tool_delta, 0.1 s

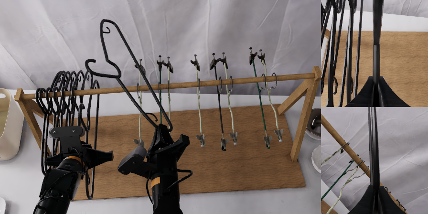R -49 656 373, -6 9 99, 63 -77 11, 4. L -259 764 389, -4 70 71, 100 1 5, 3. Camera 1075, -6 83 56, 100 8 0

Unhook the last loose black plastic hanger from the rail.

R500500500500500500496 L506497508498496500497
